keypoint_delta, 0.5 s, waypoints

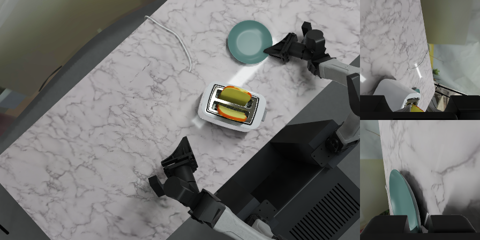R 335 1305 350, -75 51 42, 44 86 -25, 3. L 10 1047 -12, -29 56 78, -21 -83 52, 32. Camera 1320, -1 100 6, 100 1 0

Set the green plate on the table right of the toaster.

R503507499504510498501502499 L500500500499497503501505498
